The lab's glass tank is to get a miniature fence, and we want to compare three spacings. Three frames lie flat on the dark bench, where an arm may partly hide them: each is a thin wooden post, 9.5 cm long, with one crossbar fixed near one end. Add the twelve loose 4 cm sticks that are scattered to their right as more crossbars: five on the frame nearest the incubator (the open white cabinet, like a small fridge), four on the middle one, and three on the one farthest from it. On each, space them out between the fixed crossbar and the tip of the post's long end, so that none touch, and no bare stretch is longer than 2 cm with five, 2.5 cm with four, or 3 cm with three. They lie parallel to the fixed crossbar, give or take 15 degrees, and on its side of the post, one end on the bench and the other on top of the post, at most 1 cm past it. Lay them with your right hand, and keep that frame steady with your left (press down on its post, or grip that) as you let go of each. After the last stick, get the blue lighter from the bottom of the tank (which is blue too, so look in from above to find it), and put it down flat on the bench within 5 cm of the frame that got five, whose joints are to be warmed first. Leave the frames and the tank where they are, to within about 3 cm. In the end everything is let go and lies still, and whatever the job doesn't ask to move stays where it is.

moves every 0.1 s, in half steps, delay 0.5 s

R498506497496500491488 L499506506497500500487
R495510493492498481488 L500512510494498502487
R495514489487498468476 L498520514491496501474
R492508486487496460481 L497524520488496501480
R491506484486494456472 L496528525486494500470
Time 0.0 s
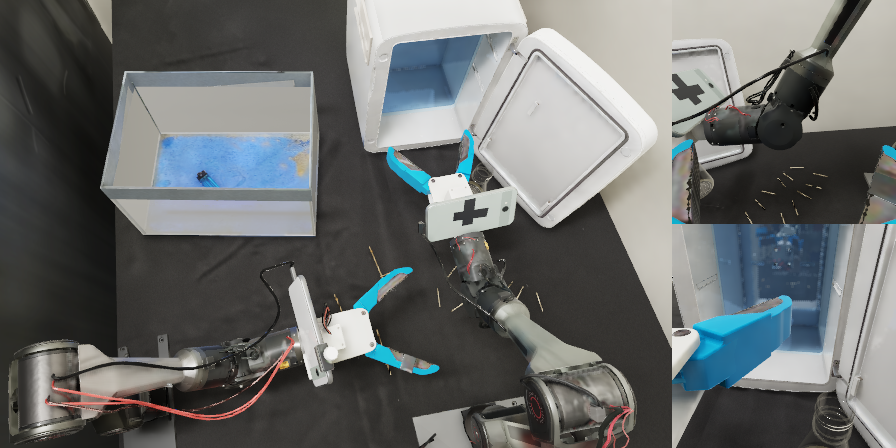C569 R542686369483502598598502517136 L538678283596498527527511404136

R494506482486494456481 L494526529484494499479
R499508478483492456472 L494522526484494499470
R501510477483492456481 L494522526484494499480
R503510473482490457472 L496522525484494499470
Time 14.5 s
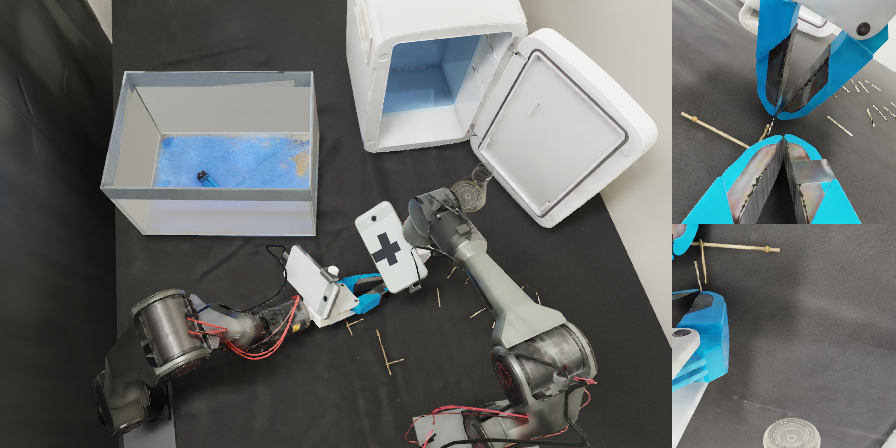C569 R536737321494600504463494593001 L529735310582539542555461427000

R492480527505506504500 L502506503
R492478530505506504500 L501506502
R490478531505506504500 L498506501
R492478530505506504500 L497506500
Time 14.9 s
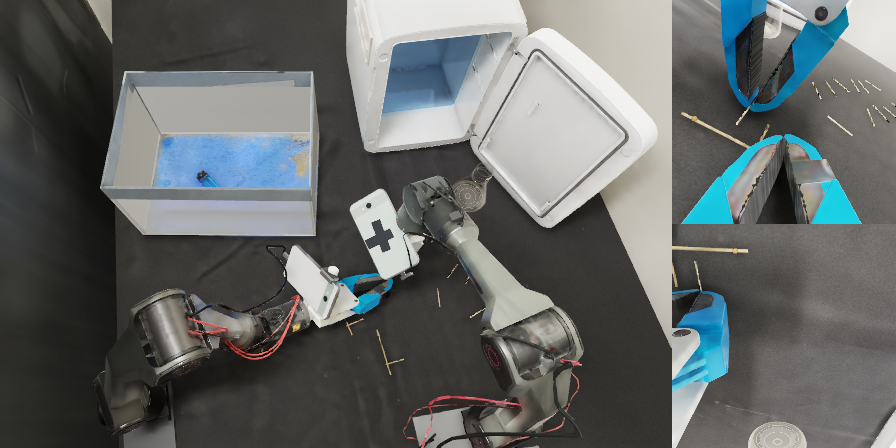C569 R534737325493600505466493594001 L529735310582538542555461427000

R495478523505504504500 L497506500
R499476516505504504500 L499504498
R500476514504504502500 L499504498
R500476514 L497504500
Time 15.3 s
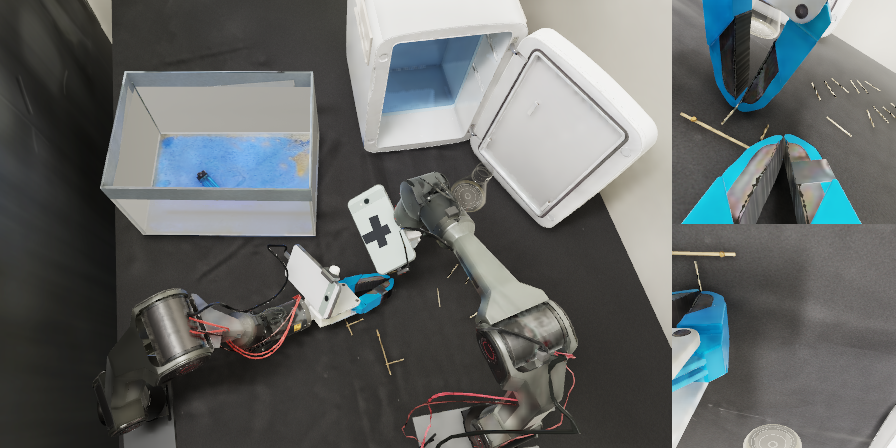C569 R533738328492600505467492594001 L530735310583538541555461426000

R500476514 L498504501
R502476513 L498504501
R503478510 L497504500
R502484506 L497504500
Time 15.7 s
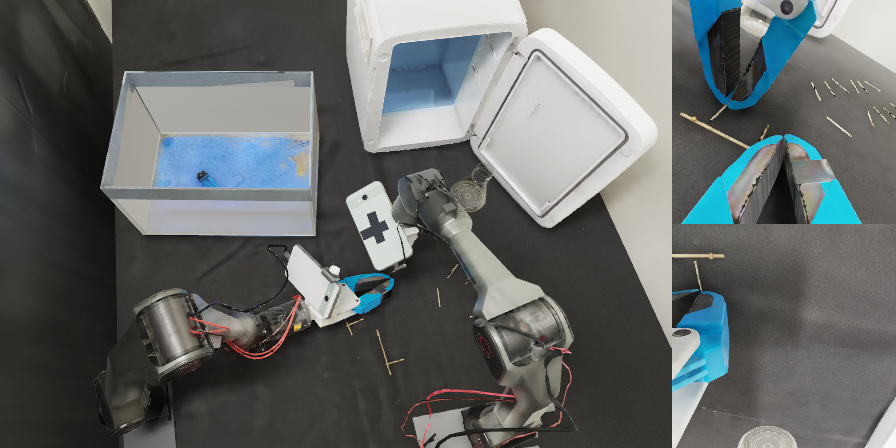C569 R532738329492599506468492594001 L530735310583538541555461426000

R501488502 L499504498
R501492502
hold
hold
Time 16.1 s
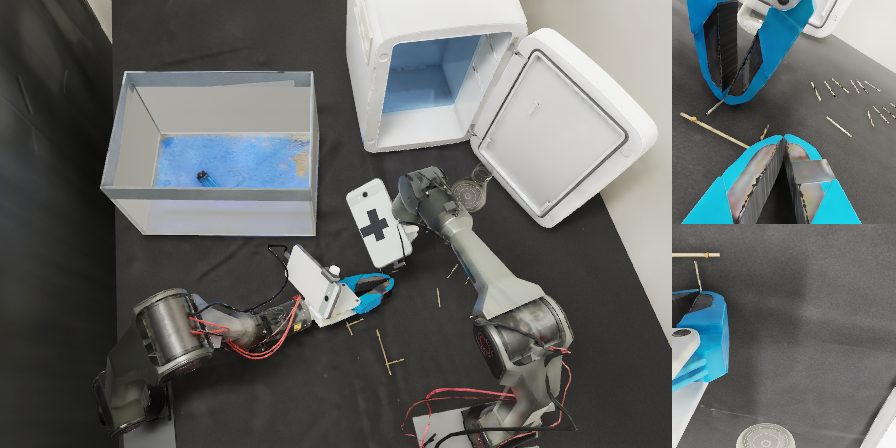C569 R532737331491599507469491595001 L530735310583538541555461426000

hold
hold
R492502503501498502500
R485504503501496502500
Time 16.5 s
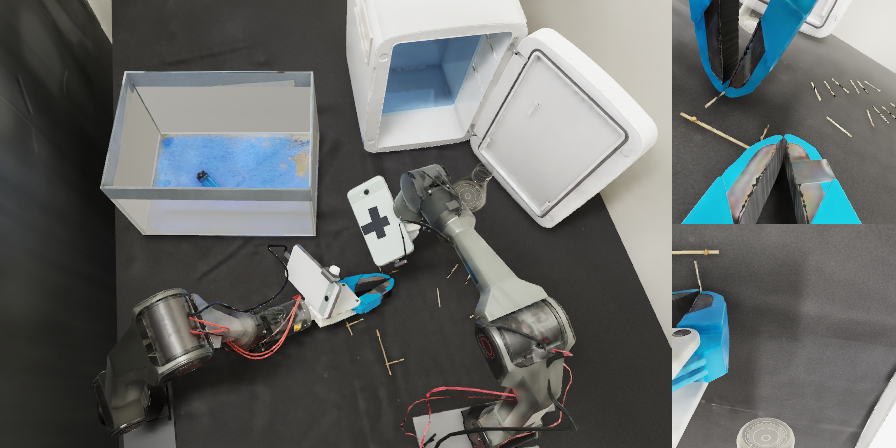C569 R532735331491599507469490595001 L530735310583538541555461426000

R481506504
R476506507501494502500
R477508506500494500500
R481514501
R488520496497496500500
R492520496
R492520496494496499500
R492516496
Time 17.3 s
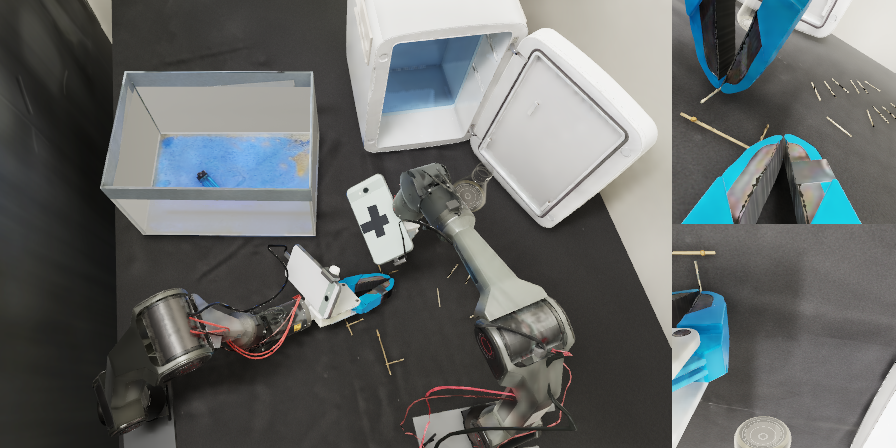C569 R531735332490599508469489594001 L530735310583538541555461426000

R490514497
R491510494
R491510494
R494508495
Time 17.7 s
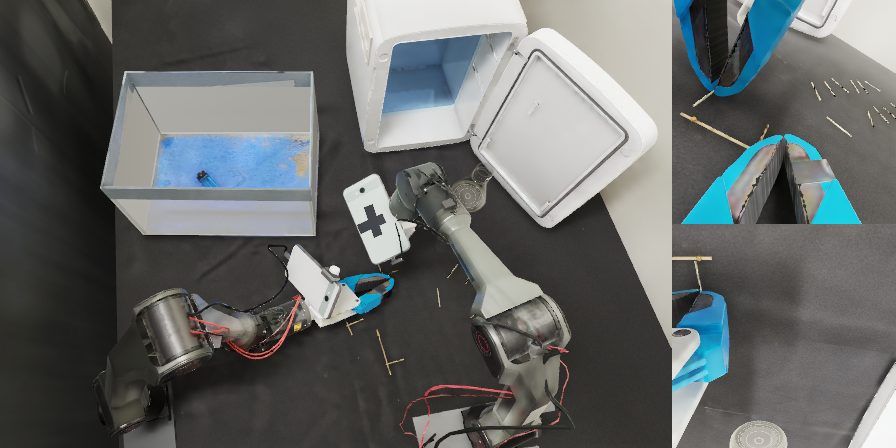C569 R530736332491599507468490594001 L530735310583538541555461426000

R495506496
R499502498
hold
hold
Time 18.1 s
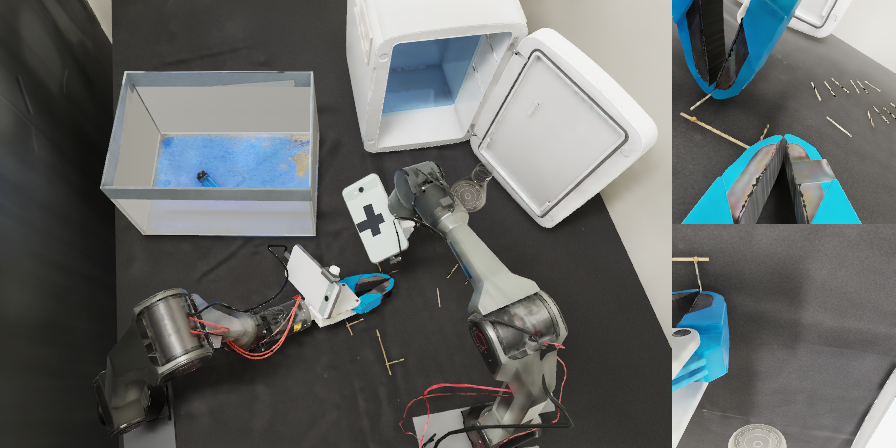C569 R530737332491599506468491594001 L530735310583538541555461426000

hold
R500500500500502500514
R500500500502502499508
hold
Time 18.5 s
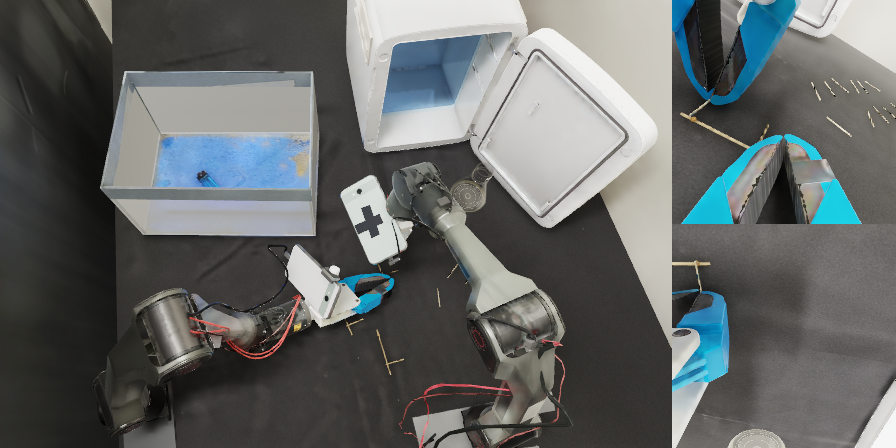C569 R529738332491599506467492594001 L530735310583538541555461426000

hold
hold
hold
hold
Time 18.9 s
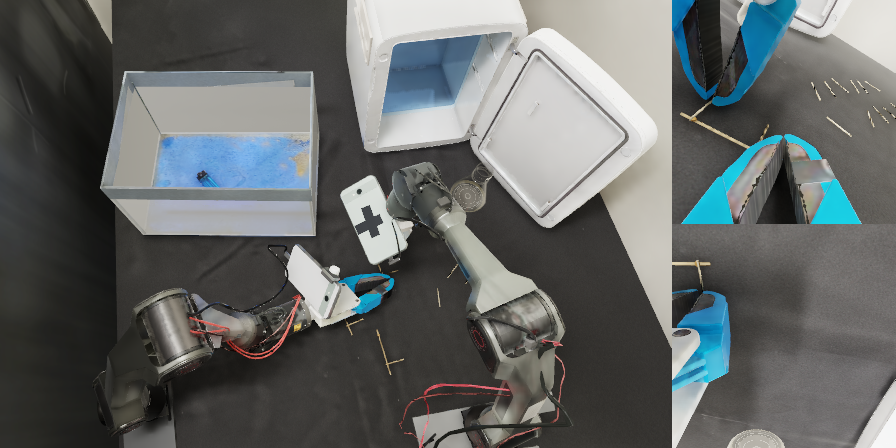C569 R529738332491599506467492594010 L530735310583538541555461426000

R501494502503500500500
R500490503
R513482508504502502500
R524476513507506503500
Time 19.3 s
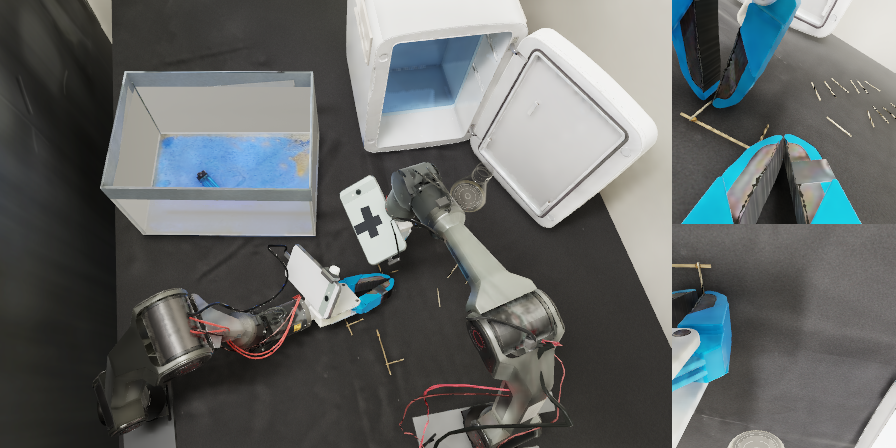C569 R529738331491599505467492594007 L530735310583538541555461426000

R538474505507496500507
R553478495504488495507
R567482484501476492500
R578486479500468490500
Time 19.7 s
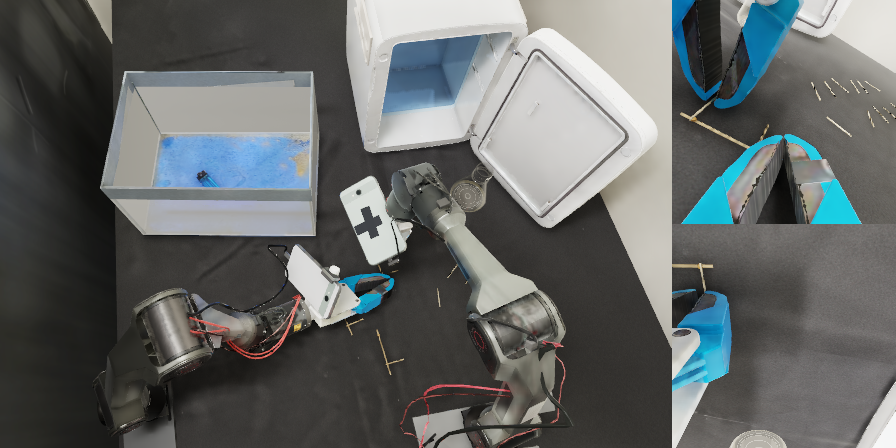C569 R529737331490599506468491594007 L530735310583538541555461426000

R587488475499464488500
R590492471498464487500
R590498471497464485500
R587502470495462486500
